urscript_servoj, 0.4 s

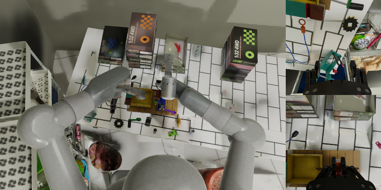R joints 79 20 -85 -77 135 25 -73, 582 -64 160, 51 -3 -86, -7 -100 0, 11. L joints -116 19 133 -82 -44 49 -65, 457 195 162, -3 21 -98, -99 -10 1, 65. Camera 68 54 1236, 38 -1 -93, 2 -100 2
servoj([1.3811, 0.3573, -1.4808, -1.3418, 2.3626, 0.4438, -1.2793]) # right
rq_move(216) # right
servoj([-2.0257, 0.3344, 2.3277, -1.4345, -0.7735, 0.8633, -1.1409]) # left
rq_move(15) # left

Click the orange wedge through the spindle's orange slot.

servoj([1.3630, 0.3609, -1.4896, -1.3496, 2.3469, 0.4290, -1.2690]) # right
rq_move(255) # right
rq_move(14) # left
